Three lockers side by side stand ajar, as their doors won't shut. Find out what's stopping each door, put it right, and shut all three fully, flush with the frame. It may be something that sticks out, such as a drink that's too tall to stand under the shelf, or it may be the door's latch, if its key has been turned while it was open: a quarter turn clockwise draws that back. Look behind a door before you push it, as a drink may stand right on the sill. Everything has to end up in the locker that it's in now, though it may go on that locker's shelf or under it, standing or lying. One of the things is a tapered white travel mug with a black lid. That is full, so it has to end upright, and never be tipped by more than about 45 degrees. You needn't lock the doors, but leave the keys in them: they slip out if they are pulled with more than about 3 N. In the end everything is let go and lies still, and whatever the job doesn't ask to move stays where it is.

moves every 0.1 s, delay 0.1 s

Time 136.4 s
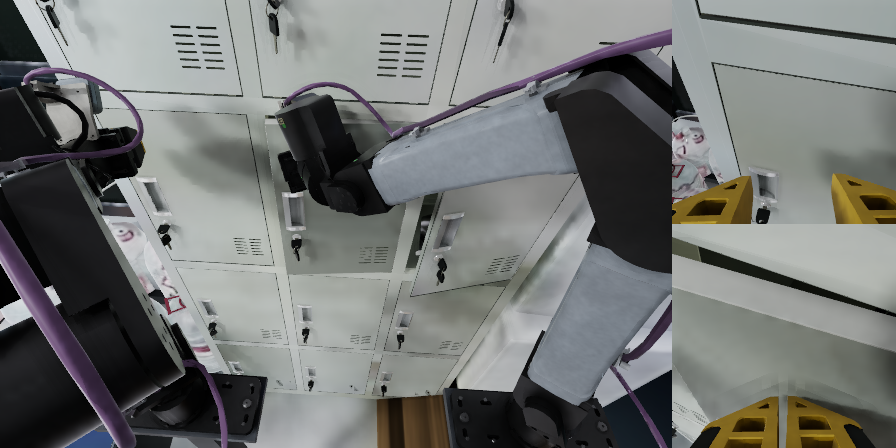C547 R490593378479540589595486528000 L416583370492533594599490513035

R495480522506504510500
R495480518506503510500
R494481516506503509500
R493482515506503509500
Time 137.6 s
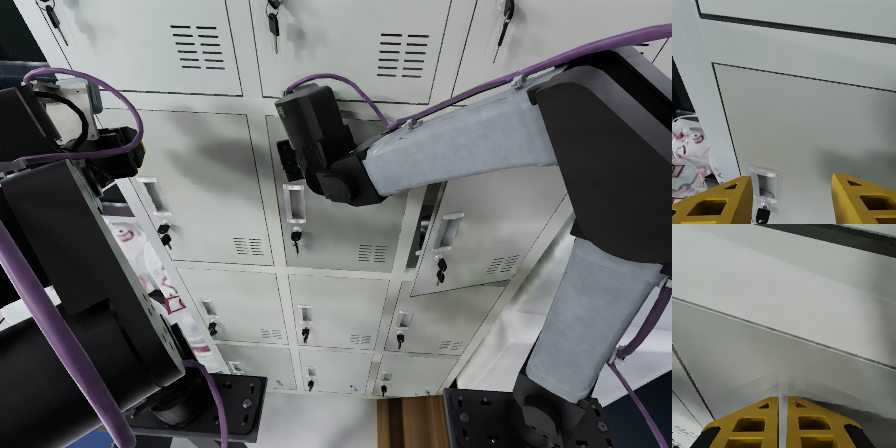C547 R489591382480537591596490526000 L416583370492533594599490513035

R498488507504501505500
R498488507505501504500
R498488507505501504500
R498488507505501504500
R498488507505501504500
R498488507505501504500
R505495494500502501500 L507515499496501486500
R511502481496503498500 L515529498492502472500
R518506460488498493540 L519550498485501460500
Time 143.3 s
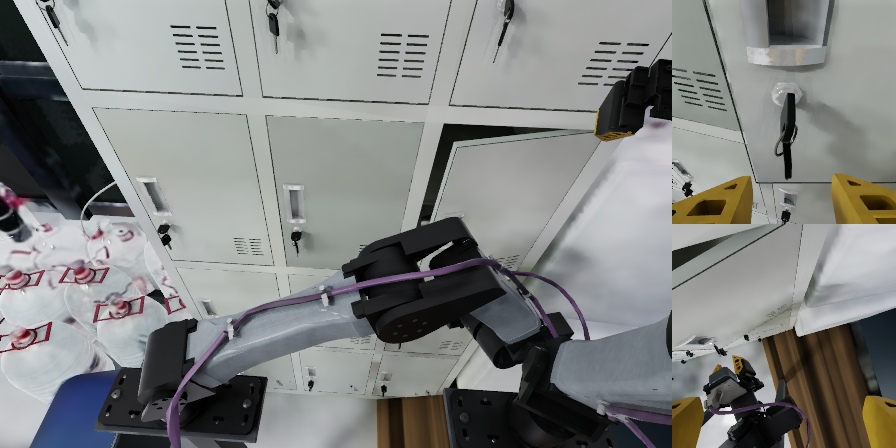C547 R595562339516587547594501467079 L560651351484535592598495519035

L495487499502500506500
L495493499501500505500
L495498500500500503500
hold
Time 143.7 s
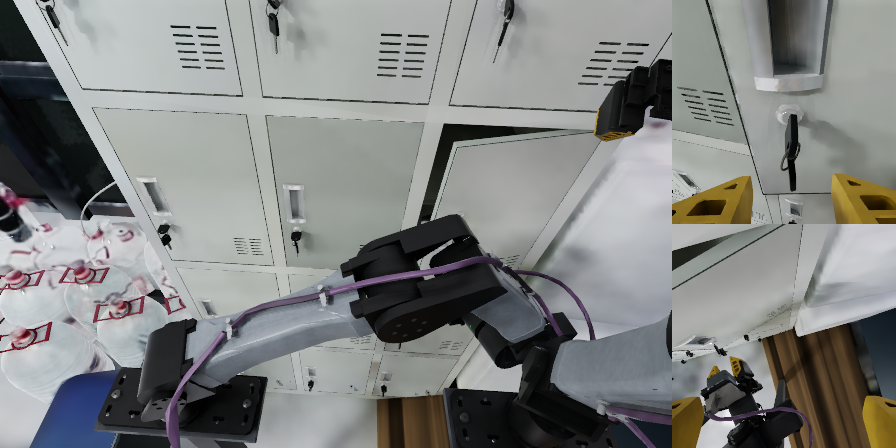C547 R595562339516587547594501467079 L559647351483531593598499518035

hold
L499502500
L498503500
L498504500
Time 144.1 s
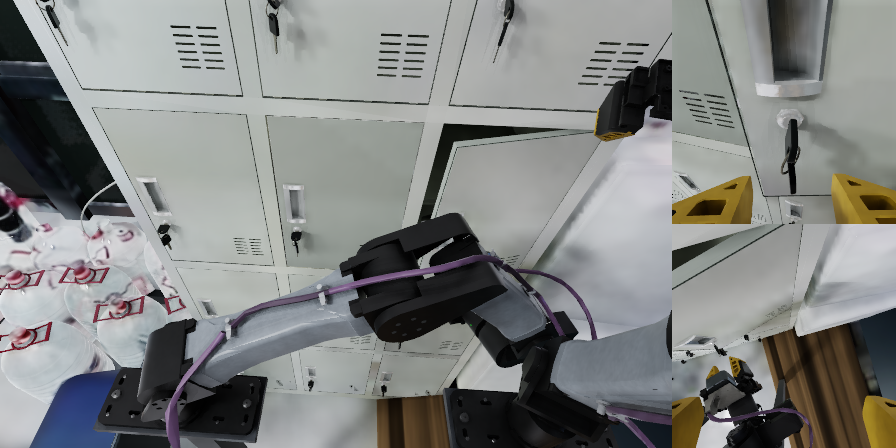C547 R595562339516587547594501467079 L559646351483531594598499518035

L499503500
hold
L502501500
L502501500
L502501500
L507500507502501497500
L513500513504502495500
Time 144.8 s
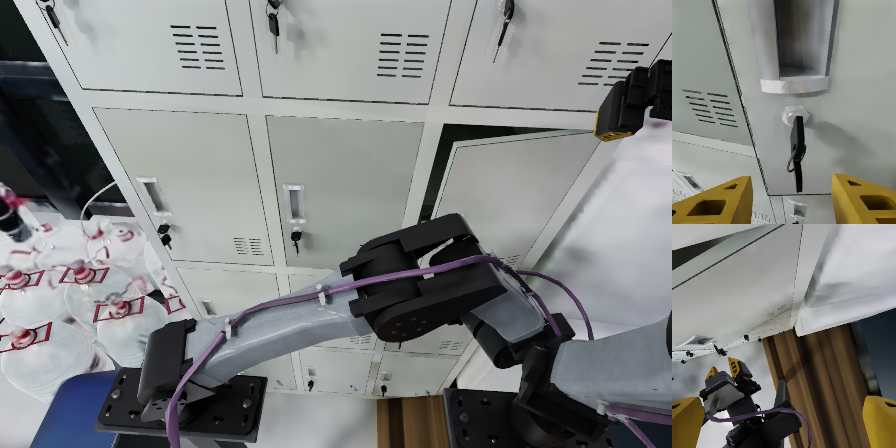C547 R595562340516587547594501467079 L559647351483531594598499518035

L508502517504502496500
L502503518504501498500
L497503521503500499500
L498501522
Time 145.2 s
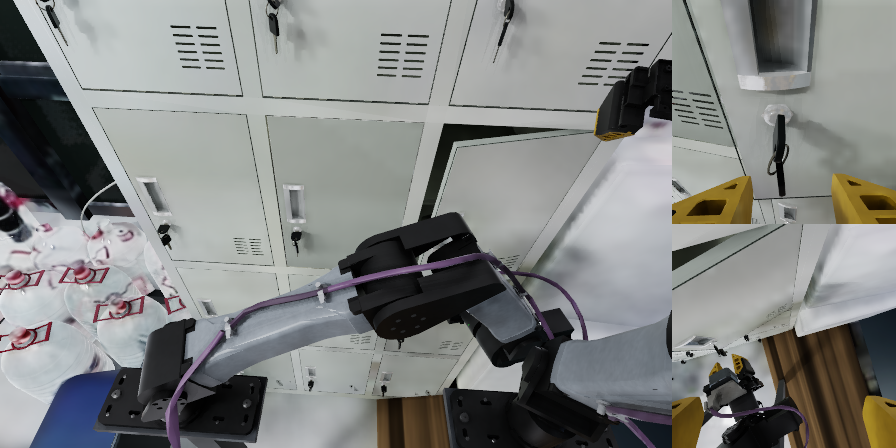C547 R595562340516587547594501467079 L560649354486530594599498515035

L495500520502499500500
L492499517502498500500
L494498512
L496497508
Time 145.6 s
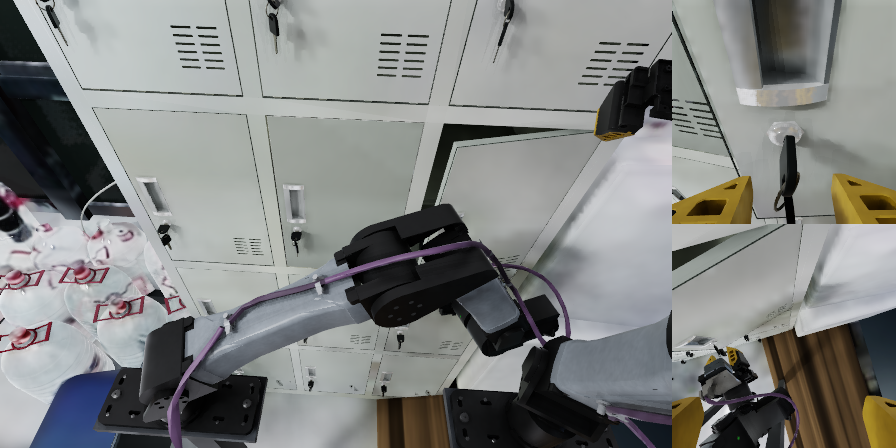C547 R595562340516587547594501467079 L558650358485530594599499516035

L499497505
L499497504
L499496504502499499473
L499497504501499499473
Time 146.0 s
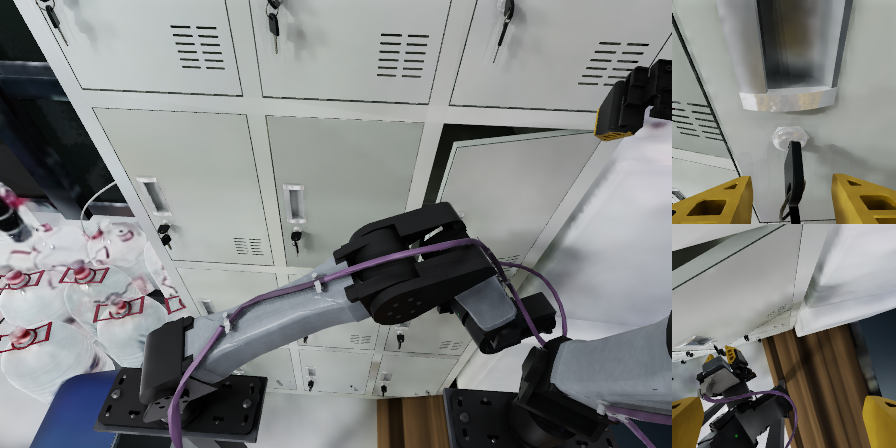C547 R595562340516587547594501467079 L557650359485529594599499516022

L499497504501499500487
L498497503
L498497503
L498497503
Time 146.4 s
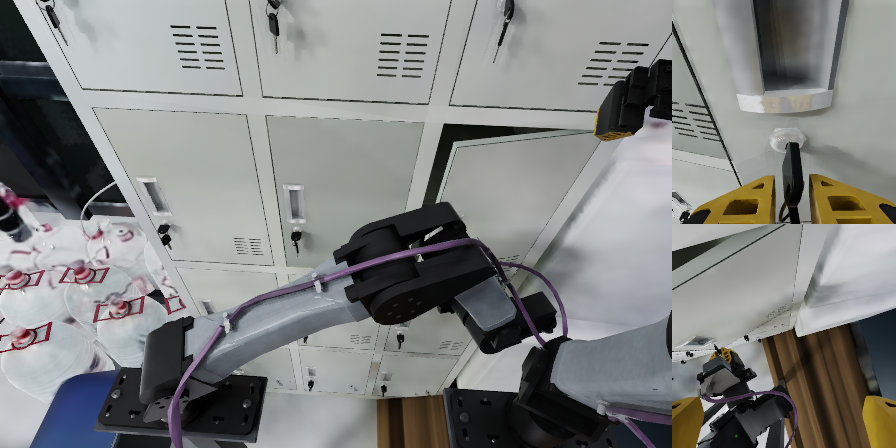C547 R595562340516587547594501467079 L558650359485529594599498516012

L498498503501499499505
L499497503
L499498503
L499498503
L499498503
L499498503
L499498502
L498498502
L499498502
L499498501
L499498501
L499498501
L499498501
L499498501
L499498501
L499498501
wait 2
L499499501497505517500
L499498501494509534500
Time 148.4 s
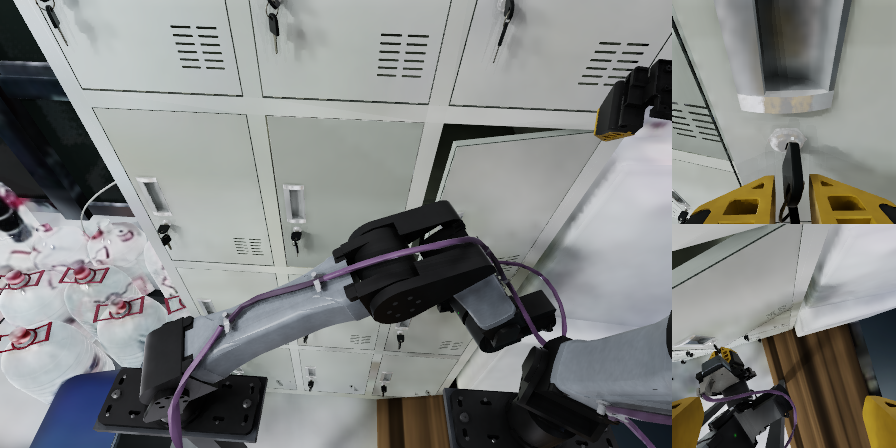C547 R595562340516587547594501467079 L558650359485530594599499516012

L500498501491513546500
L501498499490515552500
L503498497489516554500
L504498496489517555500
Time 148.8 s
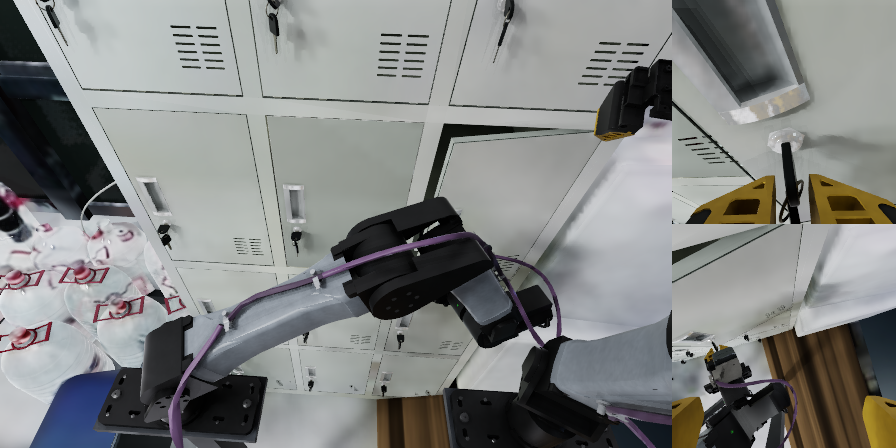C547 R595562340516587547594501467079 L556650361483530594591542503011

L505498495488517556500
L506498494488518556500
L507498493488518557500
L507498493487519557500
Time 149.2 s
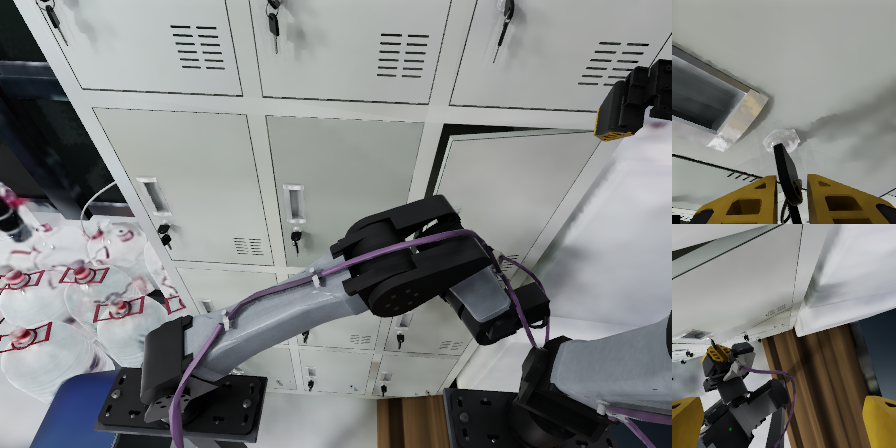C547 R595562340516587547594501467079 L555649362481530593563576488010

L508498492488518554500
L508499491488517550500
L509499490490515541500
L510500490492513534500
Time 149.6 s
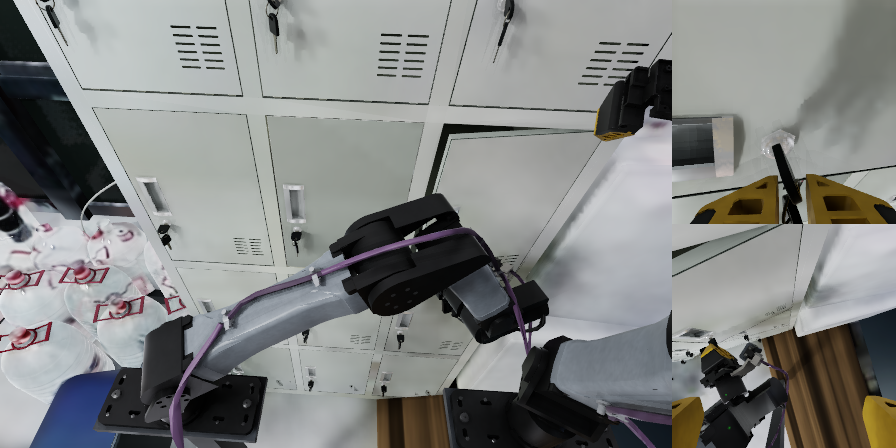C547 R595562340516587547594501467079 L554649363480530593517595474009

L510500490494510524500
L510501490495508515500
L510501489497506509500
L510501489498505505500
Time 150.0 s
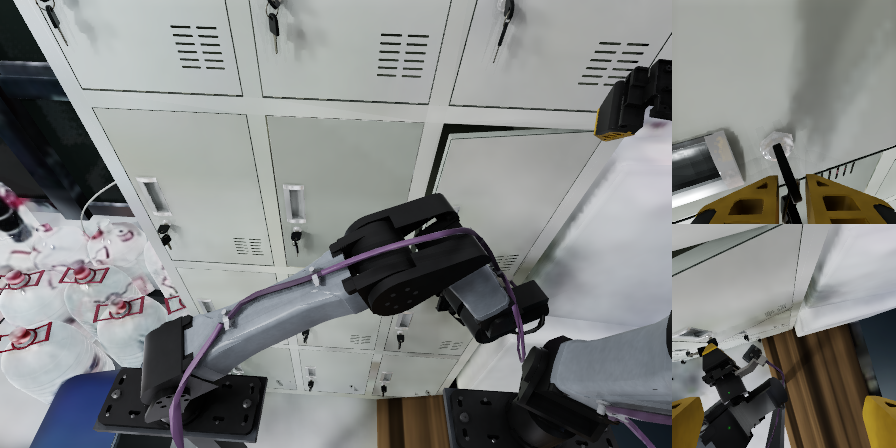C547 R595562340516587547594501467079 L554648363479529593494595469009

L510502490498504503500
L510502489498504502500
L510502490498504501500
L508501492499503500500
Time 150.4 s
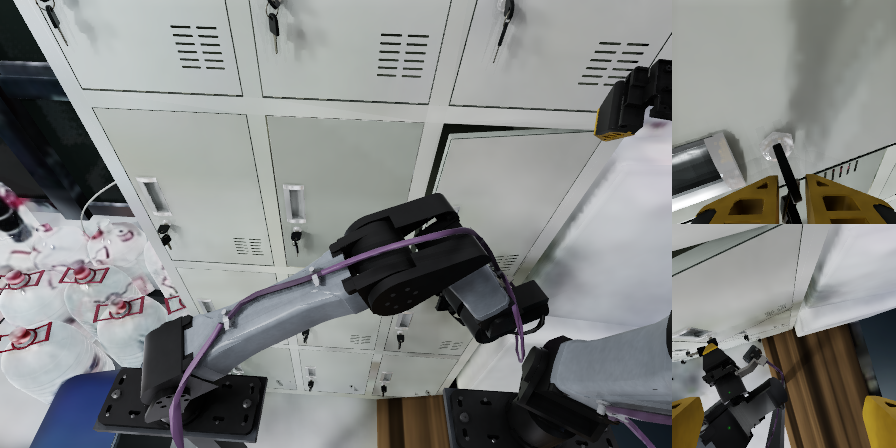C547 R595562340516587547594501467079 L554648363479529593490594469009

L508501493
L507502493
L506502494
L505502497
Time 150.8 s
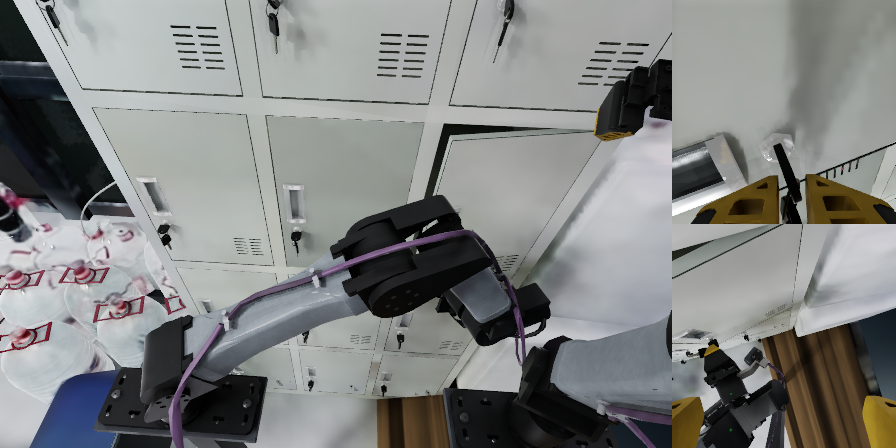C547 R595562340516587547594501467079 L554648361480528594487594469009

L504502499
L503502500
L503502500
L503502500
L503502500
L503502500
L503502500
L503502500
L503501500
L503501500
L502501500
L502501500
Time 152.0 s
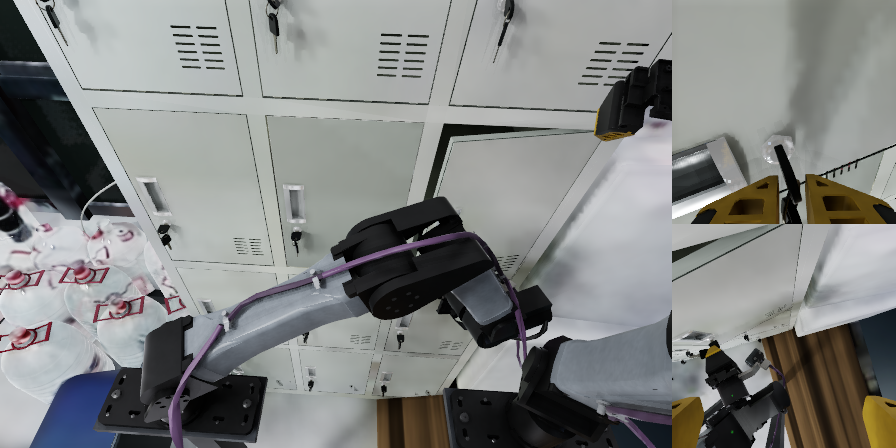C547 R595562340516587547594501467079 L555648361480529594487594469009

L502501500
hold
hold
hold
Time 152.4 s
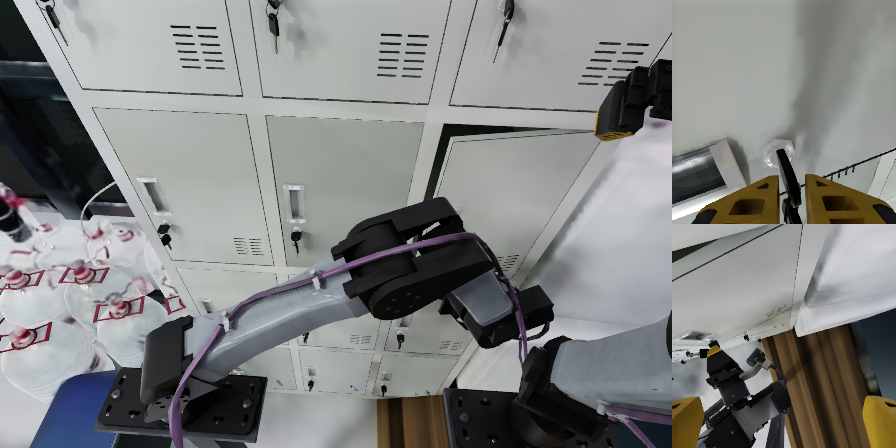C547 R595562340516587547594501467079 L556648361481529594490594469008

L498501501
L497501501
L497501501
L497501500
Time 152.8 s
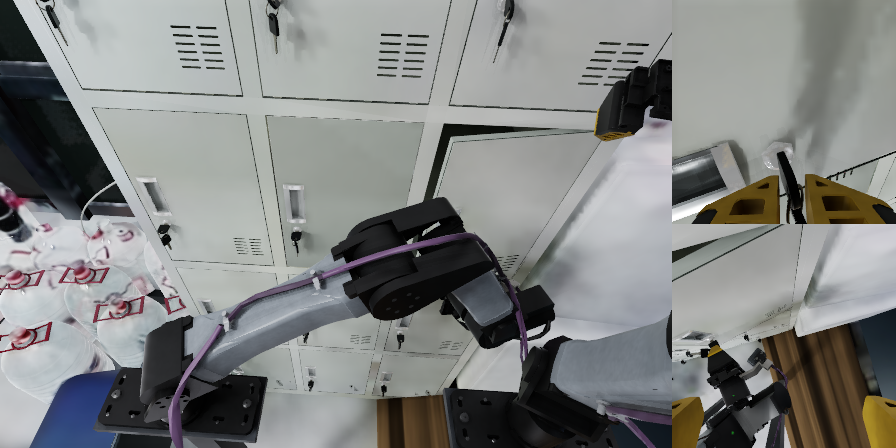C547 R595562340516587547594501467079 L556648361482529594491594469008

L497501500499499503500
L499500505500500501500
L501499510500500499500
L499499514
L499499517
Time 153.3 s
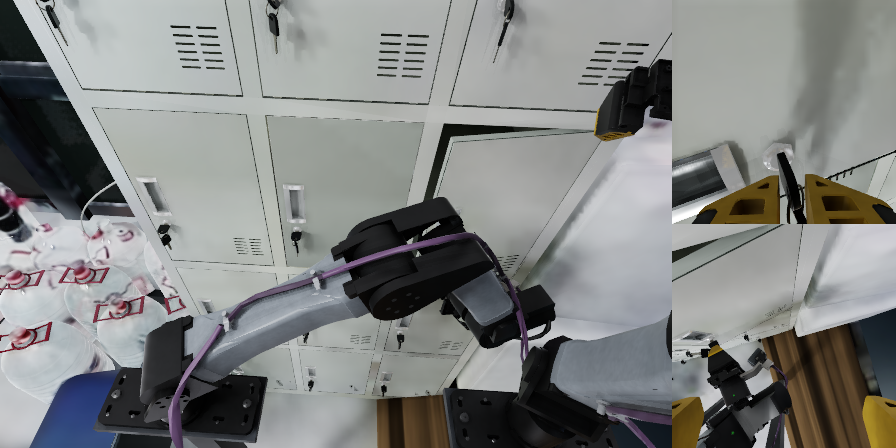C547 R595562340516587547594501467079 L557648361482530594490594468008

L496499520
L492499522
L490499522
L489499522
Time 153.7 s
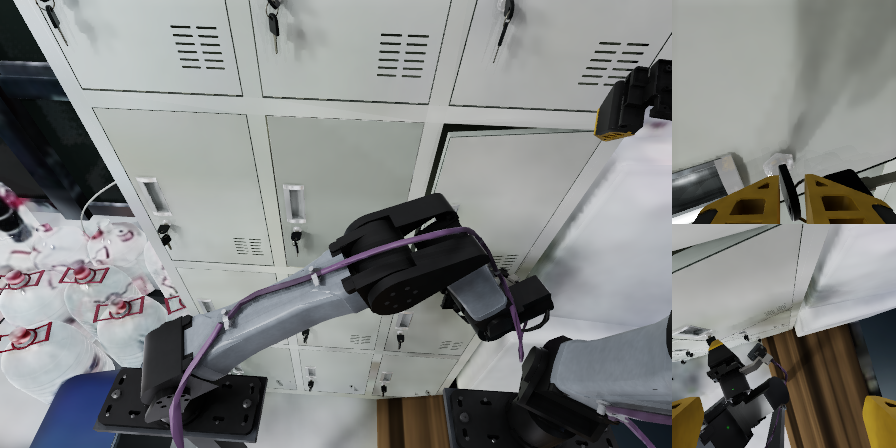C547 R595562340516587547594501467079 L557648365484530594493595468008

L490499521
L491499521
L489500520500498503500
L486502519500498503500
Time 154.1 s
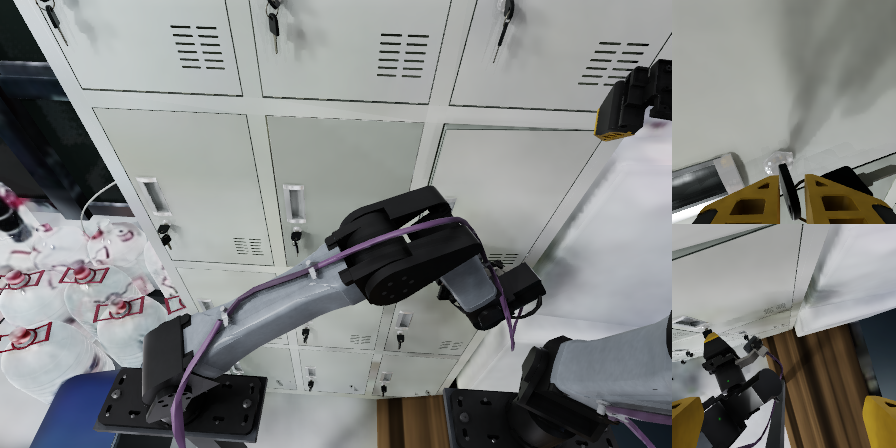C547 R595562340516587547594501467079 L557648369484530594493595468008

L487502514500498503500
L488502510501498503500
L488502507501498504500
L488502506501498504500
